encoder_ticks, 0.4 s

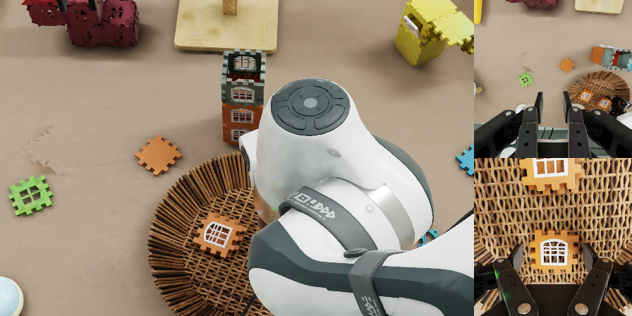R joints 3 1 40 -139 1 140 -24, 337 -44 21, -1 1 -100, 92 -38 -1, 71. L joints -18 -3 -6 -99 0 96 -24, 510 192 309, 1 0 -100, 5 -100 0, 30. Camera -7 2 867, 50 2 -86, 4 -100 0
2085,2062,2503,461,2062,3637,1772,71,1848,2017,1980,922,2045,3141,1770,30

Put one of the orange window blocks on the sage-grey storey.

2085,2056,2505,457,2058,3635,1781,14,1848,2017,1980,922,2045,3141,1770,30
